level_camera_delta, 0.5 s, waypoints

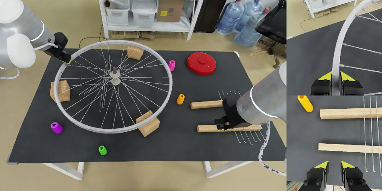R 342 612 265, -3 99 12, 100 2 10, 24. L -380 639 642, 13 94 32, 93 0 -38, 14. Camera 722, 3 83 56, 100 -4 0

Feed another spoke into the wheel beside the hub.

R572523485500506498501 L500500500499499500486
